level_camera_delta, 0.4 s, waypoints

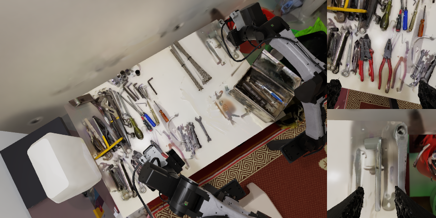R 313 908 514, -25 89 39, 85 0 53, 40. L -19 788 -44, -28 91 30, 74 0 67, 94. Camera 1032, 0 98 19, 100 0 0

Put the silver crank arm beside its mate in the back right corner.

R555411420499499499546 L500500500500500500501
